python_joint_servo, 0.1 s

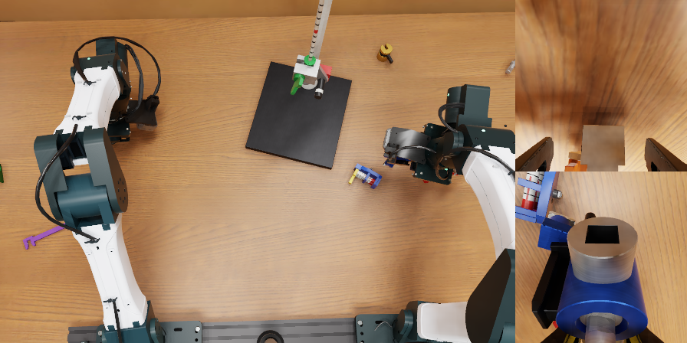R joints -8 90 61 -44 -3 -84, 331 -292 112, 29 0 -96, 92 -26 28, 28. L joints 6 136 107 -61 -22 85, 442 362 31, -5 36 -93, -98 -19 -2, 59. Camera 34 43 928, 32 -1 -95, -3 -100 0
right.servo_j([-0.137, 1.578, 1.069, -0.776, -0.047, -1.459])
right.gripper.move(0.028)
left.servo_j([0.108, 2.372, 1.870, -1.070, -0.385, 1.487])
left.gripper.move(0.059)

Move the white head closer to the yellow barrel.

right.servo_j([-0.136, 1.572, 1.063, -0.771, -0.049, -1.460])
right.gripper.move(0.000)
left.servo_j([0.109, 2.395, 1.873, -1.069, -0.386, 1.486])
